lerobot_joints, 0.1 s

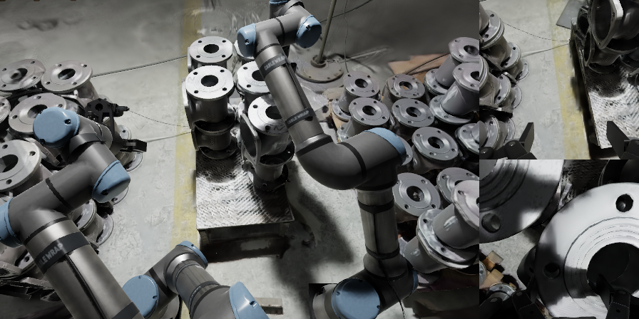R joints -64 -129 -27 -112 88 -117, 719 -107 390, 3 -2 -100, 60 80 0, 75. L joints -46 -52 -111 -86 70 41, 371 355 425, 48 0 -88, -1 -100 -1, 88. Camera -99 9 1069, 56 2 -83, 1 -100 -1
{"right_j1.pos": -63.7, "right_j2.pos": -129.2, "right_j3.pos": -27.5, "right_j4.pos": -112.4, "right_j5.pos": 88.1, "right_j6.pos": -117.1, "right_grip.pos": 85, "left_j1.pos": -45.9, "left_j2.pos": -52.5, "left_j3.pos": -110.7, "left_j4.pos": -85.7, "left_j5.pos": 70.5, "left_j6.pos": 40.9, "left_grip.pos": 100}

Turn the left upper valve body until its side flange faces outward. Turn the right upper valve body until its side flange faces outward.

{"right_j1.pos": -63.7, "right_j2.pos": -128.9, "right_j3.pos": -28.1, "right_j4.pos": -112.1, "right_j5.pos": 88.5, "right_j6.pos": -116.3, "right_grip.pos": 84, "left_j1.pos": -45.2, "left_j2.pos": -52.2, "left_j3.pos": -111.0, "left_j4.pos": -85.9, "left_j5.pos": 70.3, "left_j6.pos": 41.5, "left_grip.pos": 100}
